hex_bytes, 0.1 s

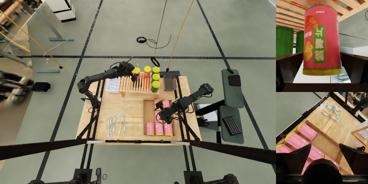R 160 809 148, -59 80 -11, -52 -27 81, 80. L -26 740 535, 74 53 43, -50 -1 87, 69. Camera 1014, -1 91 41, 100 1 0

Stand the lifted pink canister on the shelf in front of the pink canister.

8008008008008008000027FF82380780080A7FF449
